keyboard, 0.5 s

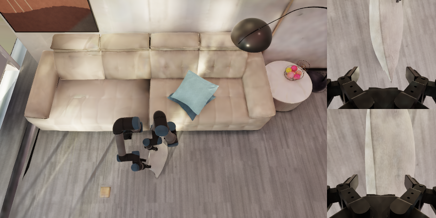R -138 2542 748, 17 99 1, 96 -16 -23, 85. L -197 2477 554, 30 91 28, 95 -25 -21, 85. Camera 2895, 0 90 44, 100 0 0

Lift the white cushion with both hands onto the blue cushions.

-
